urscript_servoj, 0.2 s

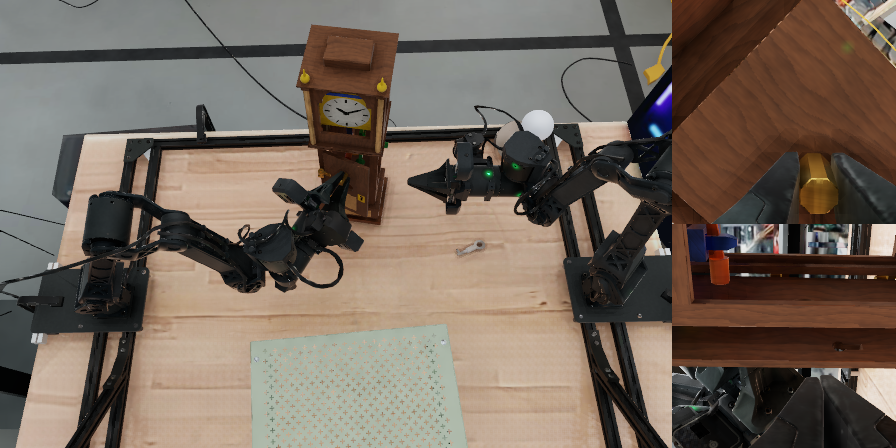R joints -43 99 21 76 -40 87, 171 -115 167, 6 100 -4, 1 -4 -100, 0. L joints 2 116 49 77 -55 52, 158 16 204, 84 -54 10, -33 -64 -70, 11. Camera -287 1 1009, 41 3 -91, -1 -100 -4
servoj([-0.7496, 1.7227, 0.3596, 1.3201, -0.6967, 1.5199]) # right
rq_move(255) # right
servoj([0.0361, 2.0325, 0.8474, 1.3493, -0.9572, 0.9088]) # left
rq_move(220) # left

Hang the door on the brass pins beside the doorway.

servoj([0.0239, 2.0723, 0.9201, 1.3320, -1.0573, 0.9393]) # left
rq_move(255) # left
